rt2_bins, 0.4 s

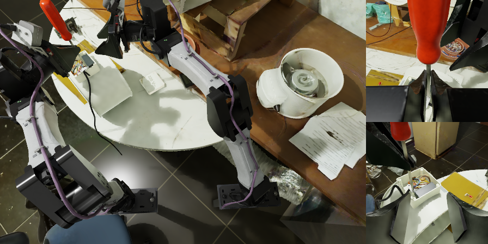R 433 247 288, -2 100 -1, 100 2 -2, 56. L 397 308 307, 86 -51 -2, -51 -86 2, 5. Camera -44 24 798, 38 -2 -92, -5 -100 0

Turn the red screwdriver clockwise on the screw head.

0 123 134 125 128 128 135 93 128 128 128 128 129 123 255
